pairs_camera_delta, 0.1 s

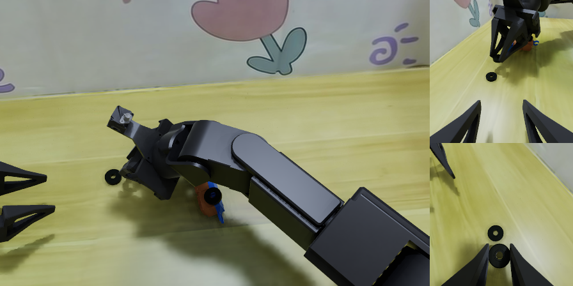R -130 36 820, -69 15 71, 34 -79 50, 25. L -250 75 776, 87 -11 48, 38 78 -50, 51. Camera 755, 0 -54 -84

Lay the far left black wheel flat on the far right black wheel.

R: position x=-6 y=+3 z=+5 rotation rx=-0.2 ry=+0.1 rz=+0.3 grip=-25 | L: position x=+0 y=+0 z=+0 rotation rx=+0.1 ry=+0.0 rz=+0.0 grip=+1
